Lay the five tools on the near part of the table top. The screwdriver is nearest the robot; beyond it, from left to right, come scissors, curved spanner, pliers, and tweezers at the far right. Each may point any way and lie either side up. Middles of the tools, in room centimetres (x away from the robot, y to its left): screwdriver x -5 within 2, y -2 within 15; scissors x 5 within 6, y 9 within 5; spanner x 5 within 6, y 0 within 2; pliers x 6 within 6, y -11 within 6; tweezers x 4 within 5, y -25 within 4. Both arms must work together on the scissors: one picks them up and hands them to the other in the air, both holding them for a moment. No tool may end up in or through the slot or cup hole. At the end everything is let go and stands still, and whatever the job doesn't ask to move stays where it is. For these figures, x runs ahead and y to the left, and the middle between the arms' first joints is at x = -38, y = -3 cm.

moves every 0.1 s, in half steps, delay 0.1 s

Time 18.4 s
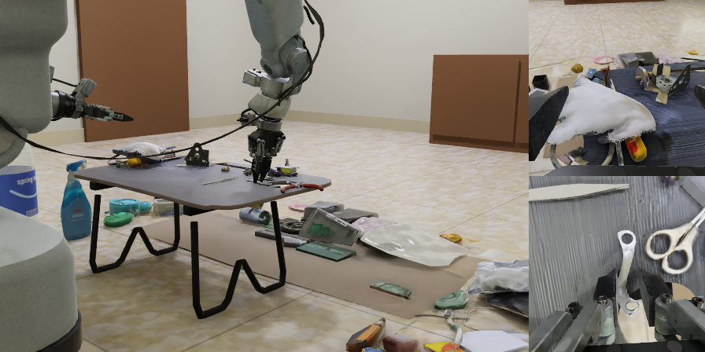C511 R497573604482597519573500568019e498441522 L412541658576525561563500422102e284521555

R501436504e501474467
R502472508e503496479
R496498499
R494498499
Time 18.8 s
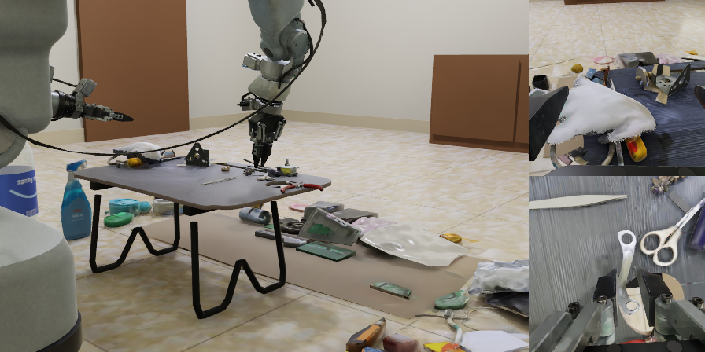C511 R498565604483597518574500568019e498437518 L412541658576525561563500422102e284521555

R498496500
R498496502
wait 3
R475500510502518500490
R449502519502534500490
R425502523500536502490
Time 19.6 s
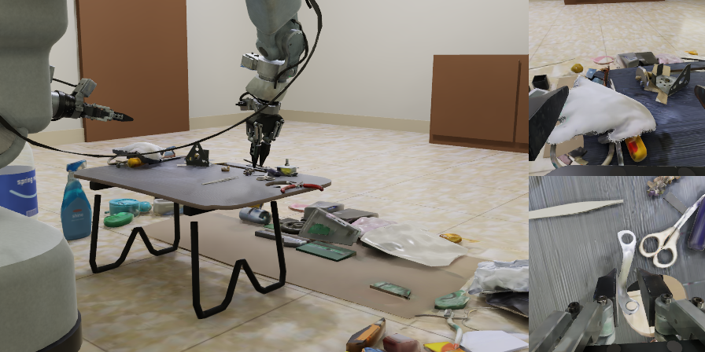C511 R496564605486597521580499560019e498438517 L412541658576525561563500422102e284521555

R423502523498536502490
R427502522500536502490e499506515
R427502522500536502490e497504521
R431504519498536500490
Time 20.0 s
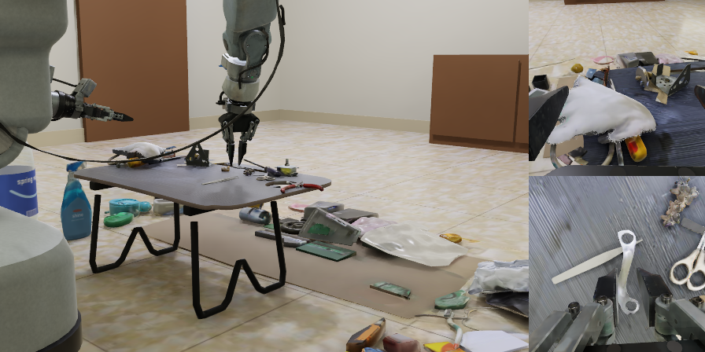C511 R483565610491596525594500534019e499441518 L412541658576525561563500422102e284521555

R429502524500536500490
R425504523500536502490e492504545
R425504523498536502490e486494556
R433504521498536498490
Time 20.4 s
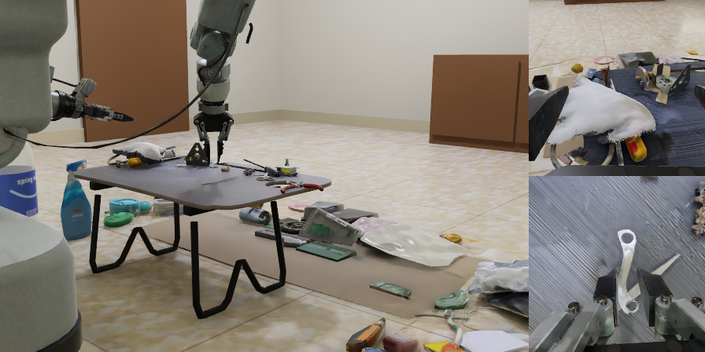C511 R469565615498597526600501506019e498442524 L412541658576525561563500422102e284521555

R435502523500536498490
R429504522500536500490
R429504522500536500490e474508567
R431504523500534500490e475516565
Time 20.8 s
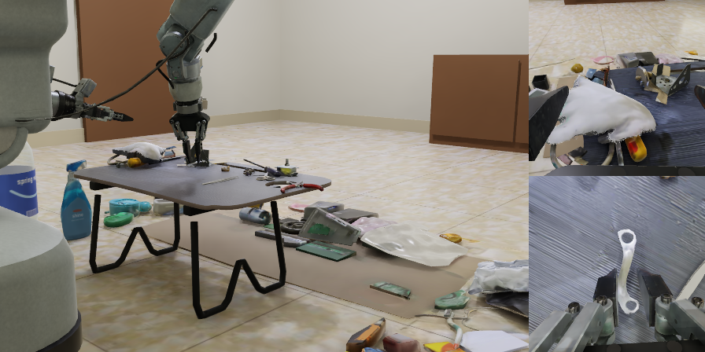C511 R457565620506597525597500477019e494444536 L412541658576525561563500422102e284521555

R443506519500530500490
R456508514500522502490
R474516510500514500490
R485524507500508500490e501556504
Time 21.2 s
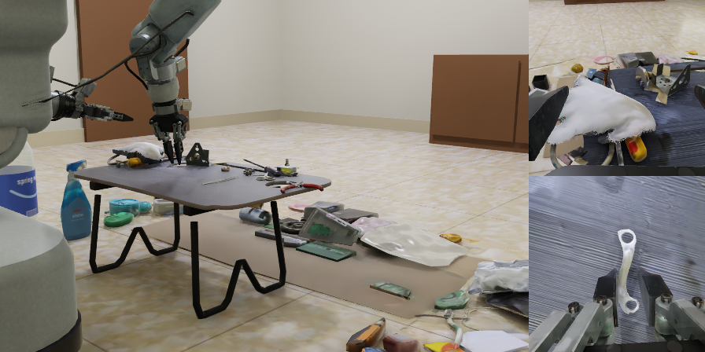C511 R447566623511596524591500459019e491448546 L412541658576525561563500422102e284521555

R488526503498506500490e505564495
R490524500498506502490
R493518504
R495516503500504500490
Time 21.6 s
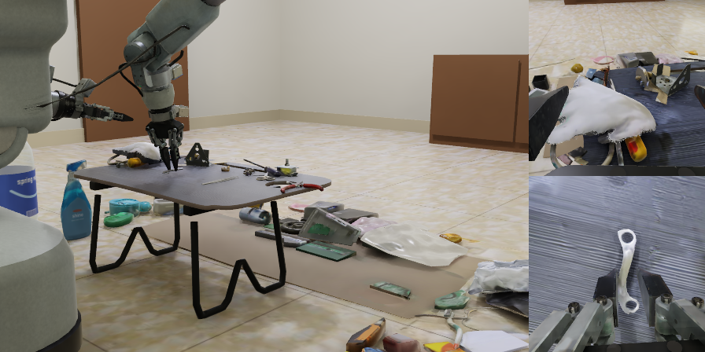C511 R445570624512597523589500455019e491457546 L412541658576525561563500422102e284521555

R492516502e499540496
R494516501500504500490e501546494
R492514500
R498508500500504500515
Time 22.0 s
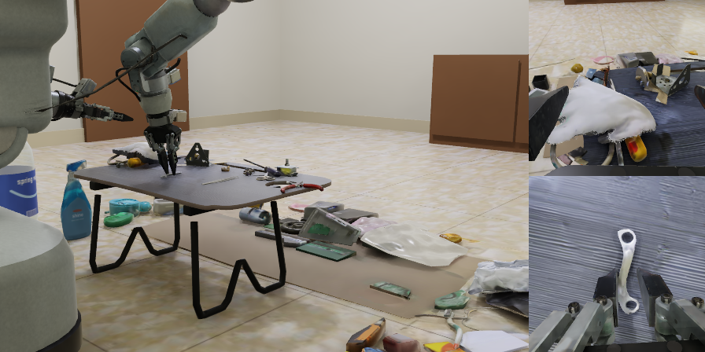C511 R444573624512597523588500453019e490462546 L412541658576525561563500422102e284521555

R502502502500502500515
R500502502498500500513e501516496
R500502500498500500505e501516496
hold
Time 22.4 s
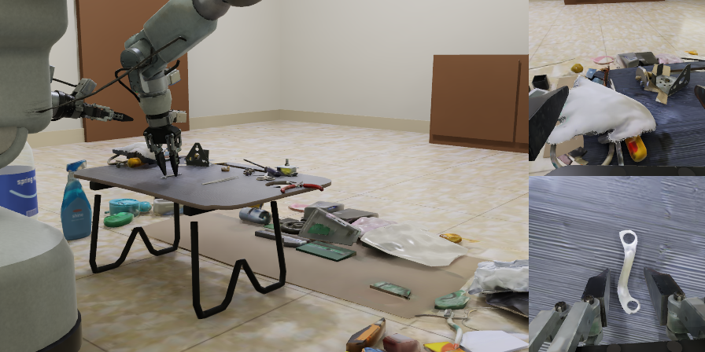C511 R444573625512597523588500453032e490464546 L412541658576525561563500422102e284521555

hold
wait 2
R504466499
R505434497
R529436492504508499500e520490459
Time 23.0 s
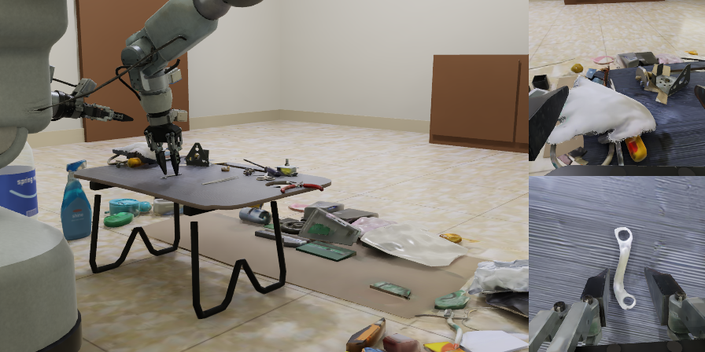C511 R445571624512597521588500452033e491464544 L412541658576525561563500422102e284521555

R551462479504514499500e526506443
R536490478500510502500
R532498479500510502494
R545504474500514502494
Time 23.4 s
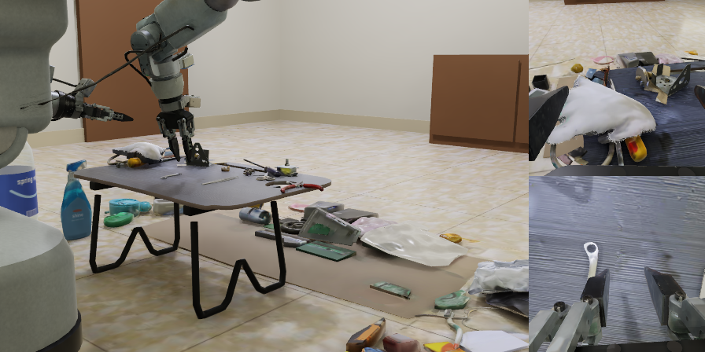C511 R453564620515597522584500445032e495463536 L412541658576525561563500422102e284521555

R544504476500512500500
R540506475500510500500e510516461
R540506475500510500500e509518459
R541506474498512502500
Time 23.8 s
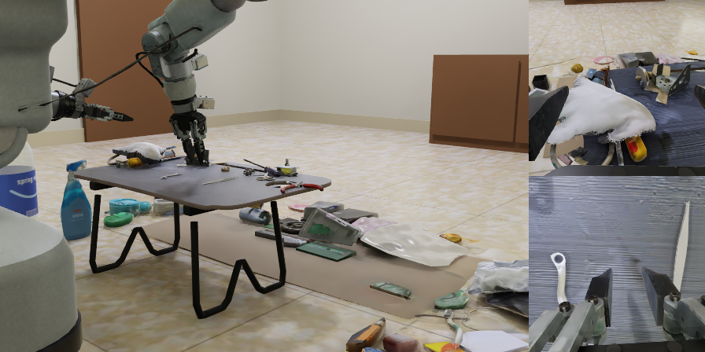C511 R463565615516596521578500438028e497463529 L412541658576525561563500422102e284521555

R520502489500506502500
R519500492500506500500
R520502489500506500500
R522502489500506500500
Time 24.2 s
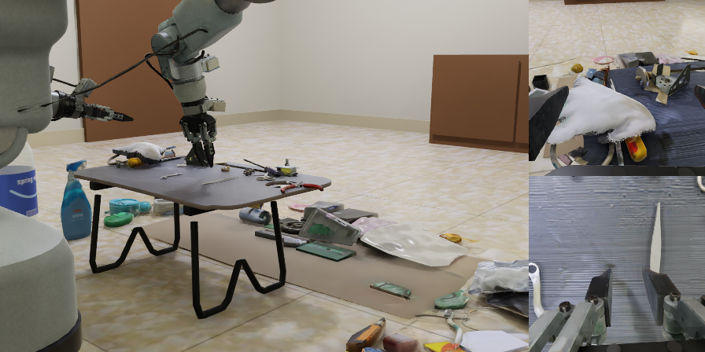C511 R468566612517597519575500434028e499464524 L412541658576525561563500422102e284521555

R519502492
R513502493500504500500
R515502493
R513502493500504500500
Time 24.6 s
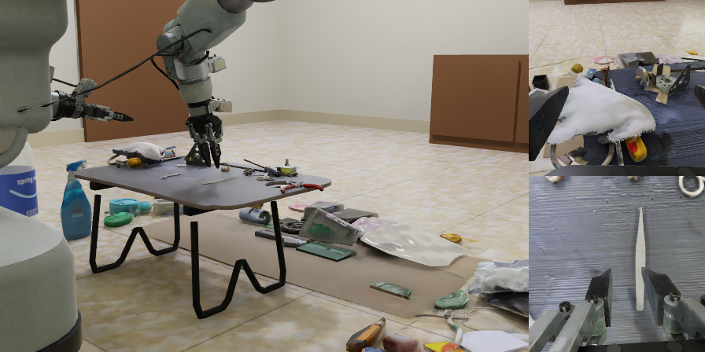C511 R472566611518597519573500432028e499464521 L412541658576525561563500422102e284521555

R513502493e501512485
R511502495500504500500e501512487
R505502497
hold
